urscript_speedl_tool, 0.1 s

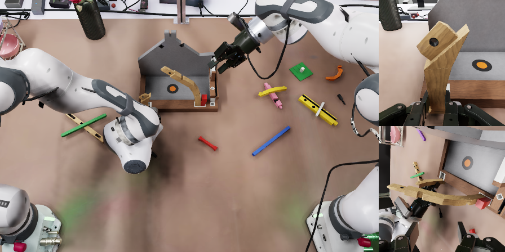R 105 891 681, -70 65 -29, 60 76 26, 61. L -164 1089 619, -1 49 87, 100 0 1, 24. Camera 1147, 1 89 45, 100 -1 0

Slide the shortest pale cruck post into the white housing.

speedl(in_tool([0.000, 0.000, 0.000, 0.00, 0.00, 0.00]), a=5) # right
rq_move(81) # right
speedl(in_tool([0.007, -0.003, 0.024, 0.00, 0.00, 0.00]), a=5) # left
rq_move(255) # left
